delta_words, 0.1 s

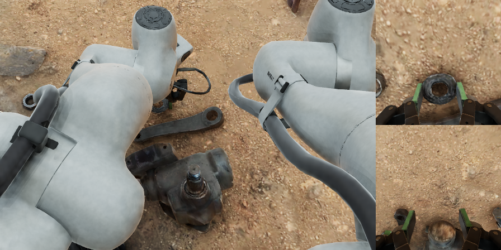R 233 905 502, -1 100 0, 35 0 -94, 72. L -74 1084 624, -3 100 3, 100 3 4, 56. Camera 1105, 0 89 46, 100 0 0

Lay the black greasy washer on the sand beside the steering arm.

R right 0 open 1 L right 6 down 11 away 14 tipaway 1 tipright 2 open 21
